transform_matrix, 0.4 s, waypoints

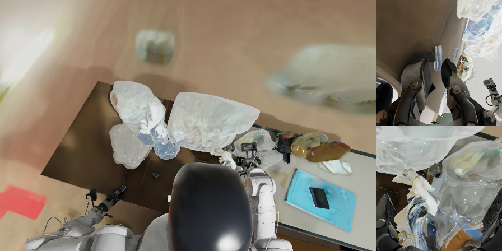R 462 -250 227, 82 11 -57, 13 -99 1, 120. L 267 414 20, 81 -43 -40, 35 -19 92, 10. Camera 33 29 1273, 48 2 -88, 6 -100 2
right matrix: 0.560 0.134 0.818 0.462 0.080 -0.991 0.107 -0.250 0.825 0.006 -0.565 0.227; gripper: 0.120
left matrix: 0.468 0.355 0.809 0.267 0.883 -0.186 -0.430 0.414 -0.002 0.916 -0.400 0.020; gripper: 0.010

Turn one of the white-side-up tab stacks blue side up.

left matrix: 0.468 0.363 0.806 0.265 0.884 -0.187 -0.429 0.414 -0.005 0.913 -0.408 0.017; gripper: 0.022
